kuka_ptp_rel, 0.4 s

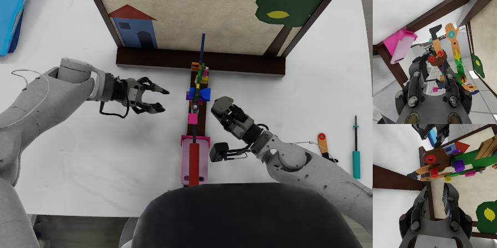R joints -56 -44 12 -87 -115 27 -8, 405 -50 133, 63 77 -11, 33 -14 93, 37. L joints 17 -57 21 -54 -101 27 -58, 421 98 139, -9 -90 -43, 91 -25 33, 34. Camera 193 31 1072, 17 0 -99, 1 -100 0

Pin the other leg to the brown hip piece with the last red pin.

R: PTP_REL {A1 -3.23, A2 4.51, A3 1.23, A4 -6.98, A5 6.42, A6 -1.70, A7 7.20}
R: GRIP(37.6)
L: PTP_REL {A1 -0.87, A2 1.15, A3 0.32, A4 3.42, A5 12.34, A6 -5.15, A7 -7.07}
L: GRIP(35.0)
